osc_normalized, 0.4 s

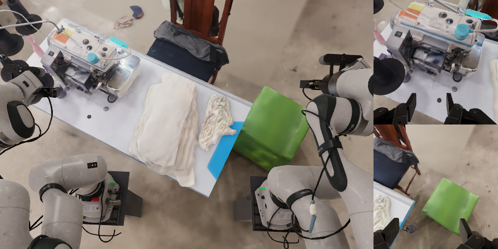R 350 -457 398, 48 1 -88, -1 -100 -2, 89. L 317 533 352, 55 -6 -83, -8 -100 2, 50. Camera -152 -2 1289, 35 1 -94, 4 -100 0

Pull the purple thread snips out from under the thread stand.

[0.000, 0.000, 0.000, 0.000, 0.000, 0.000, -0.99, -0.148, 0.468, -0.264, -0.029, -0.139, -0.127, -0.13]
